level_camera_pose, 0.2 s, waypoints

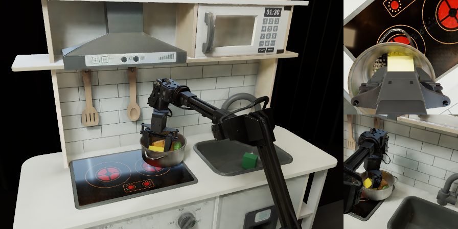R -25 363 657, -8 99 -11, -97 -5 25, 40. Camera 466, 1 39 92, 100 -3 0
R494591414492599489403495525040

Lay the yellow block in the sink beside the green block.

R493589414490599495403491523000
